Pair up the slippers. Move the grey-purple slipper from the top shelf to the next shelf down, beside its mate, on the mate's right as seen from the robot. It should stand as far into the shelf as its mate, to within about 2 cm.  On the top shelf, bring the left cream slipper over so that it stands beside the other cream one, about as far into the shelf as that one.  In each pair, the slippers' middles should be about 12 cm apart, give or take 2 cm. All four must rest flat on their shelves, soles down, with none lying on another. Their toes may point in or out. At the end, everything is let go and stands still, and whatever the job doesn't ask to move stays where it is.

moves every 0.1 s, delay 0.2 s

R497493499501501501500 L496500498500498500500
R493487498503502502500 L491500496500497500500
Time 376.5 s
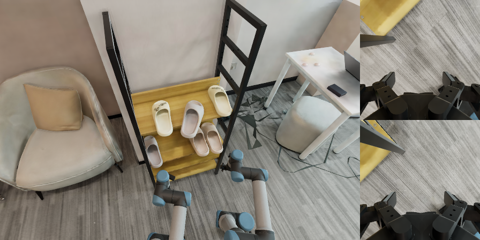C551 R592849402500600499591500458085 L473848365500600500591499459085

R486473496505503504500 L482500492500493500500
R481465495507504506500 L477501489500491500500
R474450493509506508500 L469501485500488500500
R470443492511507509500 L464501482500486500500
R466435490513507510500 L457501476499483500500
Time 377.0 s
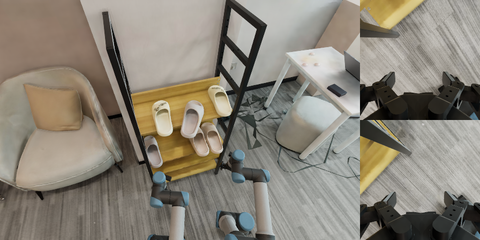C551 R587838401495600507589508455085 L466848363500600500594500467085

R466434490513507511500 L454501472499481500500
R465432490513508511500 L453501467500480500500
R465432490513508511500 L454501465500480500500
R464432490514508511500 L456501461500479500500
R464433490514508512500 L458501459499479500500
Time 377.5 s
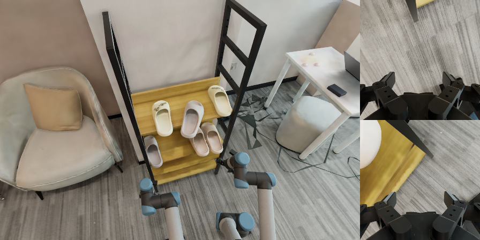C551 R572808397481594528580532448085 L446848351500600500600500494085

R464433490514509512500 L462501455500479500500
R464433489515509513500 L464501453500480500500
R462433490516510513500 L468501451500480500500
R462434491516510514500 L471501450499479499500
R461435491516510514500 L476501449500480499500
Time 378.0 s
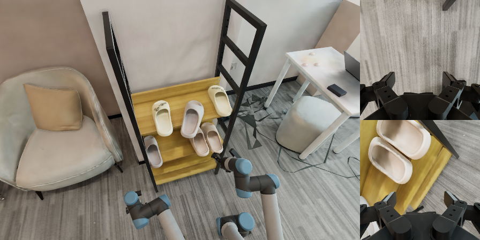C551 R556777393470580552564558449085 L428848331500600500596500527085

R461436491517510514500 L478501448500480500500
R459436491518511515500 L484501454500483500500
R458437491519512515500 L487502458499485500500
R458437490519512516500 L491502467500488499500
R457438490519512516500 L492502472500490500500
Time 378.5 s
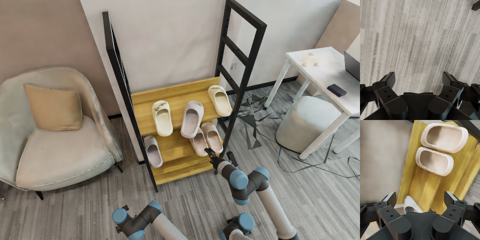C551 R538746388465553577539583460085 L418848309500600500584500555085

R459441491518511515500 L495501482500493499500
R461444491518511514500 L497501487499496500500
R468454492515509512500 L499501494
R472462493512507510500 L500502497
R481476496508505506500
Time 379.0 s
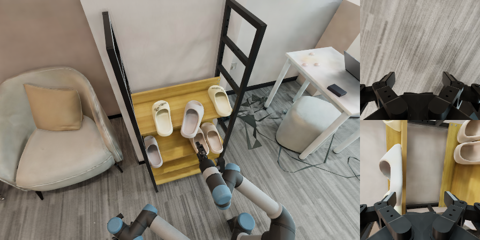C551 R520718384472519594511598483085 L415848300500600500576500565085

R486483497506503504500
R493494499502502502500
R496498499
R498502500
R498502500
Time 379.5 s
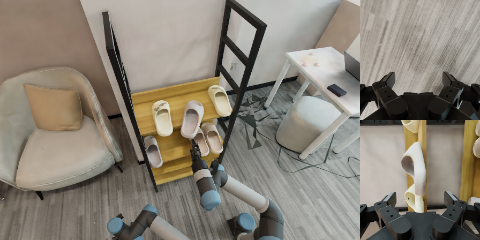C551 R514708382477507597501600493085 L415848299500600500576500565085

R498502500
R499501500
R499501500
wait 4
R499501507500501499493
R498501514500503499493
R497501524499505500480
R496501529499507500486
R496501532498507500474
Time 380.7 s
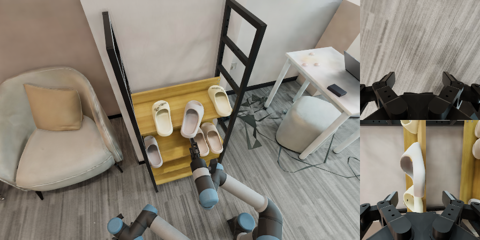C551 R513708385479507598502600493078 L415848299500600500576500565085

R496501532499507500486
R498500525499506500482
R499500519499505500494
R500499509499502500460
R501499505500501500460
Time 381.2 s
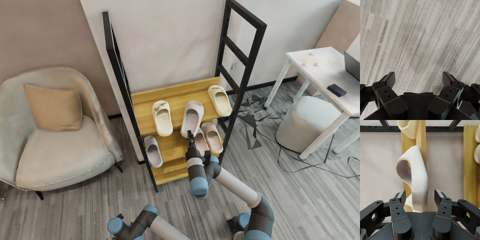C551 R511709398489509599501600491050 L415848299500600500576500565085

R501499501501500500460
R502499501500500500467
R501500501500500500475
R501499501500500500475
R502498500501501501475
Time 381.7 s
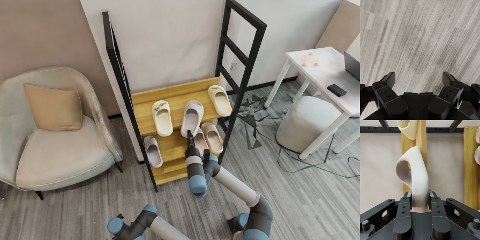C551 R510709399490510599502600490025 L415848299500600500576500565085

hold
hold
hold
hold
R500493499
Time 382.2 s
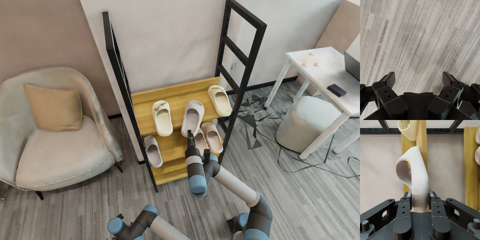C551 R511708399491509599501600491025 L415848299500600500576500565085

R500485498
R508481486500497500490
R515482476501494500490
R529489458502490500490
R537494448503487501490
R545500438503487501490
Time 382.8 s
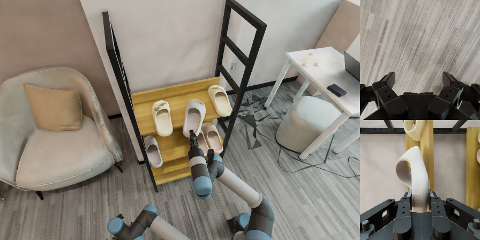C551 R514702394486509599501600491025 L415848299500600500576500565085

R546500437503488501490
R546505437502490501490
R545509438502491501490
R531534455501494500490
R518556472501495500490
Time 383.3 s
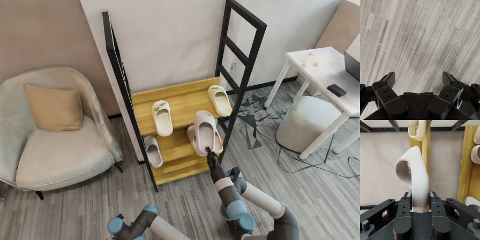C551 R534703367468505595501600496025 L415848299500600500576500565085

R504574491500497500490
R500575496499497500490
R492575505499497500490
R489574509499496500490
R481570518499495500490
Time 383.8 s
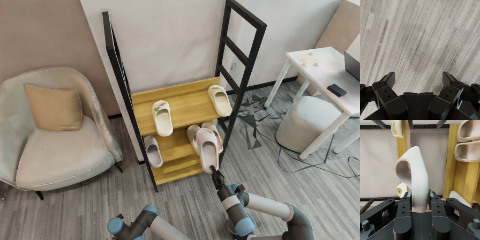C551 R539730358462505592502600496025 L415848299500600500576500565085

R475567522499495499490
R467560531499494499490
R463556535499494499490
R459551540498493500490
R457551540498493499490
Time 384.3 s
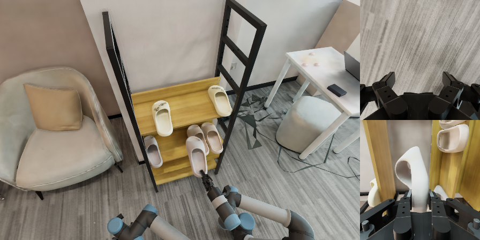C551 R527761367455506589503600495025 L415848299500600500576500565085

R458548539498494499490
R460546538499494499490
R467538532499495499490
R473533527499496499490
R482522517
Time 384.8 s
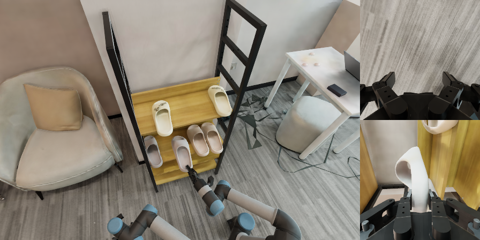C551 R508782385446509584505600493025 L415848299500600500576500565085

R488517512499498500490
R495508505
R498504503
hold
hold
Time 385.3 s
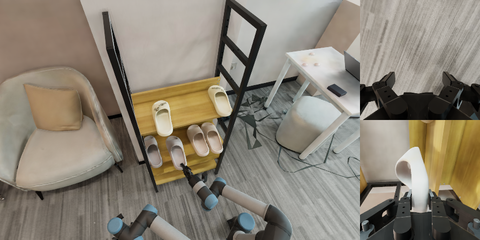C551 R502790391442510581506600492025 L415848299500600500576500565085

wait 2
R496503504
R492505507
R484510514
R479512519
R475514523500499500490
R474514524
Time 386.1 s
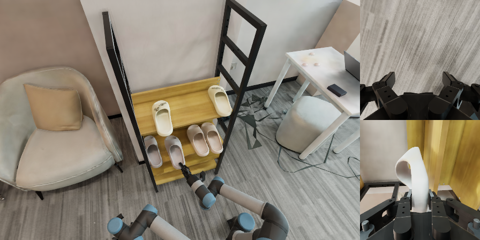C551 R498793394443510581506599492025 L415848299500600500576500565085

R476512521
R479510519500499500490
R487506513
R492505511
R496503508
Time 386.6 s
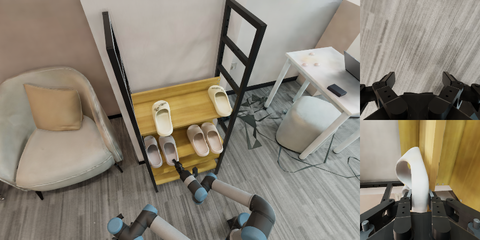C551 R487800404442511580506599491025 L415848299500600500576500565085

R497503508
R498501504501500501535
R499500502501500501535
R500499500501500500535
R500499500500500500528
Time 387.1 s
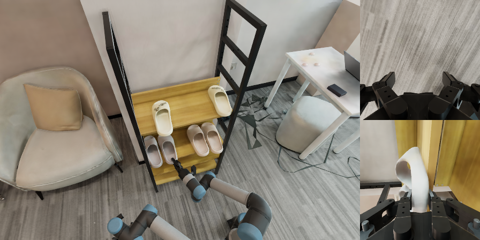C551 R486802407441510580506599492029 L415848299500600500576500565085

R500499500500500500516
hold
hold
hold
R502499493500500500505
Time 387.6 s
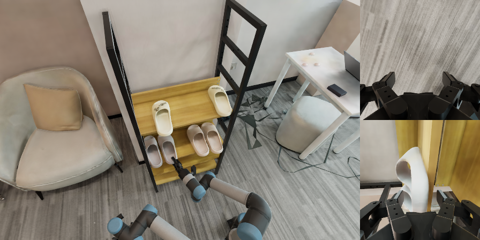C551 R486802407441510580506599492060 L415848299500600500576500565085

R504499487500500500505
R509498474500500500515
R513498466500500500511
R514484458500501500521
R513471457501502500511
R506448470501504501510
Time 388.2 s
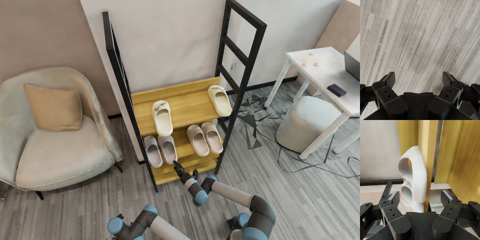C551 R489801398441510580506600492074 L415848299500600500576500565085

R500436484502505501500
R495426493502506501500
R495427492502506501500
R495427493501506501500
R494428494501506501500
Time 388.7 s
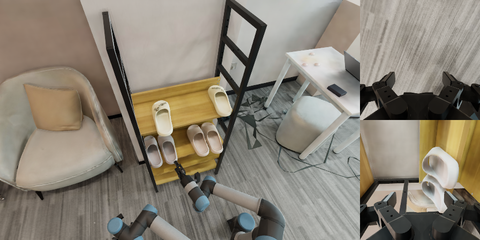C551 R490776388447508585505600494085 L415848299500600500576500565085

R493429494501506501500
R492430494502506501500
R491430494502506501500
R490430495502506501500
R489435496501506501500
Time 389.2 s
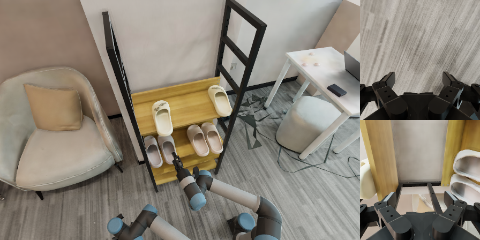C551 R488743385456505590502600496085 L415848299500600500576500565085

R489440497501506500500
R490451497501505500500
R491459497501504500500
R493474498
R495483498500502500500
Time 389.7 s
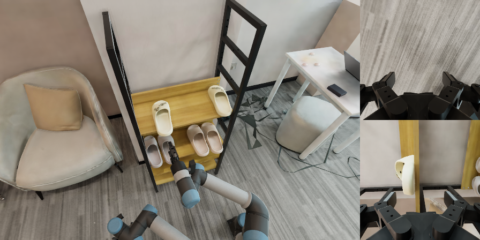C551 R484714384464502593501600498085 L415848299500600500576500565085

R497494499
R497498499
R498501499
R498501499
R498501499
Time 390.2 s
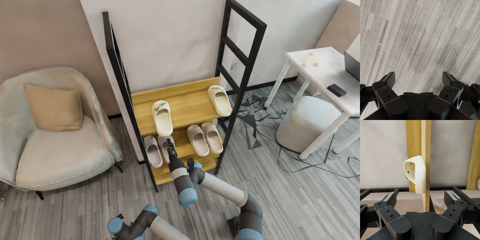C551 R483708384467502594501600498085 L415848299500600500576500565085

R498501500
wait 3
R499500506500501500493
R497500513500503500493
R495500523500505500480
R494501528500507500486
R495501532500508500474
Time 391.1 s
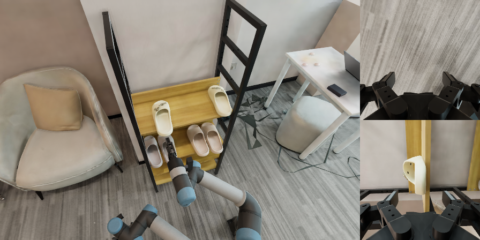C551 R482708386469502595501600498078 L415848299500600500576500565085

R495501532500508500486
R496500525499506500482
R497500519499504500494
R499500509500502500460
R501500505500501500460
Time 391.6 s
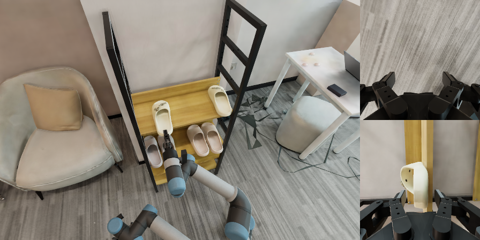C551 R479708398479503598501600497050 L415848299500600500576500565085

R501500502500501500460
R501500502500501500461
R501499501500500500475
R502499500500500500475
R501499500500500500475
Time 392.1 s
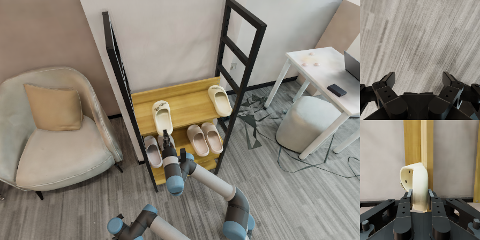C551 R479709400480503598501600497025 L415848299500600500576500565085

hold
hold
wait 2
R503493500
R506485500
R520481504
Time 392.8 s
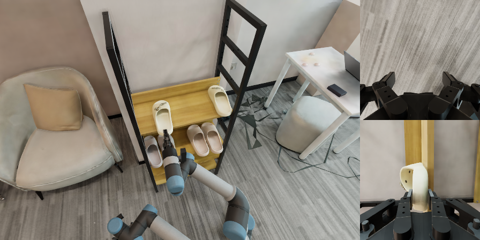C551 R479708400480503598501600497025 L415848299500600500576500565085

R531482508
R551489516
R563495520501499501490
R571500523
R571499522
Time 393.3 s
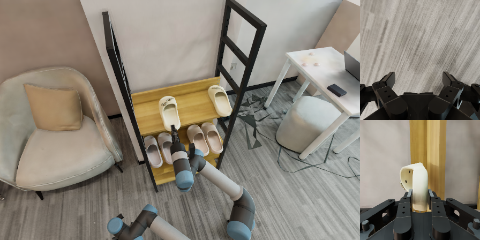C551 R492702404480503598501600497025 L415848299500600500576500565085

R560499518
R550499515
R533499509
R524499507501499500490
R511500502
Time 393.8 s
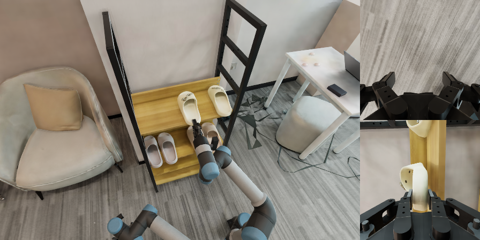C551 R519702413479502598500600498025 L415848299500600500576500565085

R505500501
hold
hold
R507501502
R512503506
R523506512
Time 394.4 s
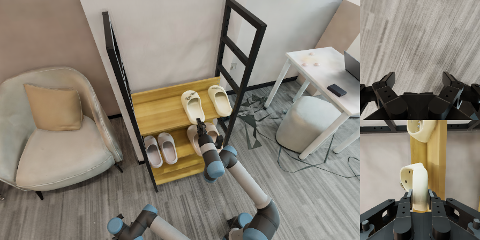C551 R523702415478501598500600499025 L415848299500600500576500565085

R529508516
R533508517
R530508515500500499490
R521507512
R513506510
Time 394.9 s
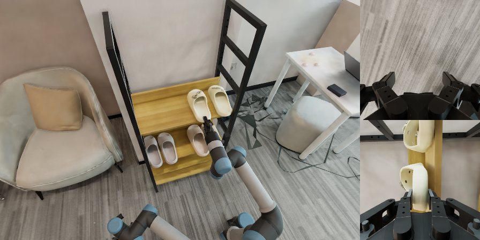C551 R534705421478501598500600499025 L415848299500600500576500565085

R504505508
R501505507
R499504503500500500535
R499503502499500500535
R499503501499500500535
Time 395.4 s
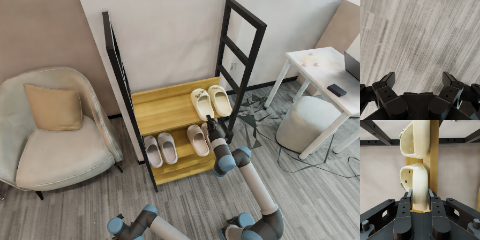C551 R538708425478501598501600499025 L415848299500600500576500565085

R500502501500500500528
R500501501500500500516
hold
hold
hold
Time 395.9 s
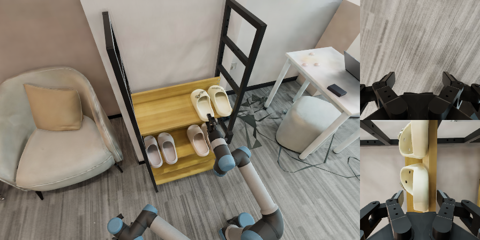C551 R538708425478502598501600498060 L415848299500600500576500565085

hold
R501500494
R502500487
R504499473500500500514
R506499464500500500514
R506499460500500500522
R506499462500500500511
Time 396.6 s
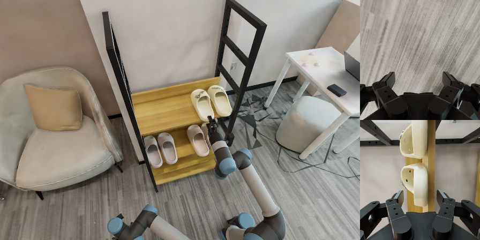C551 R539708419478502598501600498065 L415848299500600500576500565085

R504499471500500500512
R504499479
R502500490
R501500495
hold
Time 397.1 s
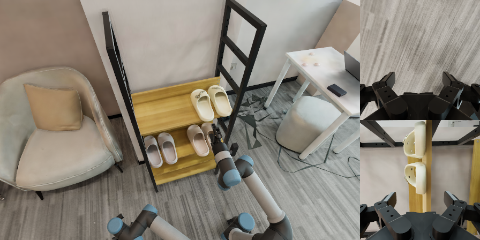C551 R541707406478502598501600498085 L415848299500600500576500565085

hold
hold
hold
hold
hold
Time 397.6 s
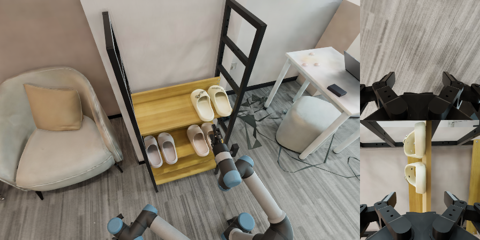C551 R541707406478502598501600498085 L415848299500600500576500565085

hold
hold
hold
hold
hold
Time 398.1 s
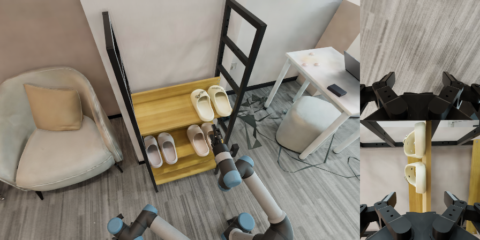C551 R542707405478502598501600498085 L415848299500600500576500565085

hold
hold
hold
hold
hold
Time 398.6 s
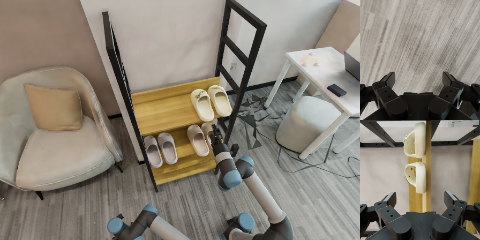C551 R542707405478502598501600498085 L415848299500600500576500565085

done
